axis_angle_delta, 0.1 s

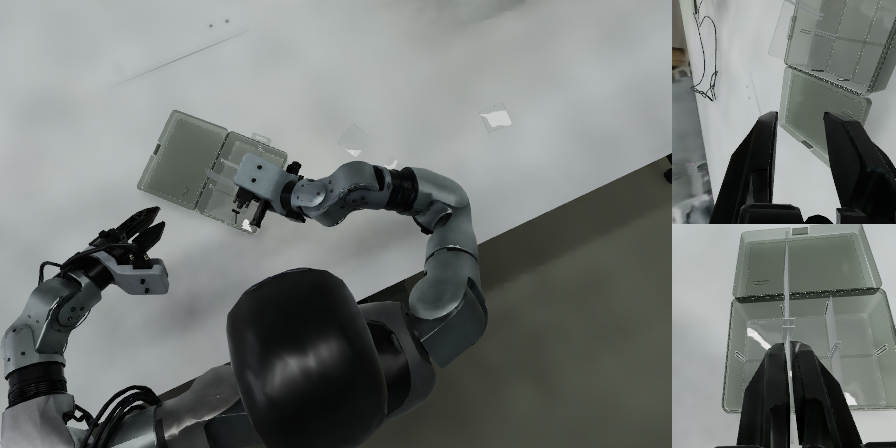R 285 38 123, 51 61 -61, 70 -71 -11, 2. L 279 174 178, 45 -69 -57, -54 29 -79, 26. Camera 94 -35 846, 11 -5 -99, -39 -92 0

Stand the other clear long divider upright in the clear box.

right position: 0.5 0.8 -0.7; rotation: -0.99 -0.11 0.08 5.1; gripper: 0.0
left position: 0.3 2.7 0.6; rotation: -0.62 0.66 0.43 6.8; gripper: 2.6
